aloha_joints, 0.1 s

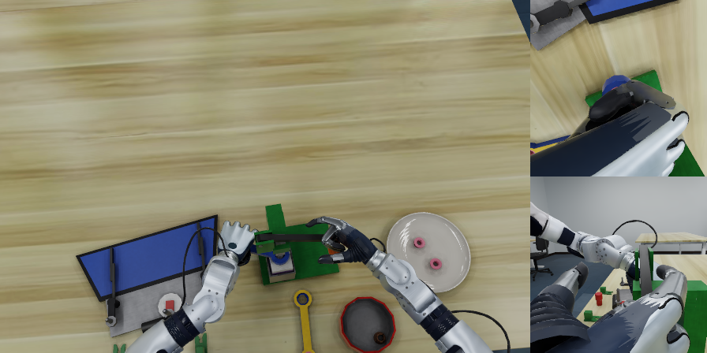R joints -30 -58 42 -4 61 -11 13, 302 -46 236, -21 96 17, 97 22 -4, 59, tips 17 59 138, 18 133 135, -1 78 86, -15 79 84, -29 84 78. L joints -39 49 -50 -17 36 34 -32, 339 87 109, 2 -15 -99, 96 -27 6, 15, tips -4 85 130, -7 113 131, 4 82 83, 18 84 81, 32 88 73. Camera 71 45 1030, 43 0 -90, -5 -100 -2
[-0.688, 0.850, -0.867, -0.294, 0.626, 0.592, -0.559, 0.17, -0.004, 0.085, 0.130, -0.007, 0.113, 0.131, 0.004, 0.082, 0.083, 0.018, 0.084, 0.081, 0.032, 0.088, 0.073, -0.531, -1.009, 0.742, -0.076, 1.062, -0.192, 0.223, 0.64, 0.017, 0.059, 0.138, 0.018, 0.133, 0.135, -0.001, 0.078, 0.086, -0.015, 0.079, 0.084, -0.029, 0.084, 0.078]

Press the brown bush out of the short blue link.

[-0.688, 0.851, -0.867, -0.294, 0.626, 0.592, -0.559, 0.00, -0.004, 0.085, 0.130, -0.007, 0.113, 0.131, 0.004, 0.082, 0.083, 0.018, 0.084, 0.081, 0.032, 0.088, 0.073, -0.526, -1.011, 0.755, -0.077, 1.064, -0.175, 0.228, 0.67, 0.017, 0.060, 0.138, 0.018, 0.132, 0.135, -0.001, 0.078, 0.086, -0.015, 0.079, 0.084, -0.029, 0.084, 0.078]
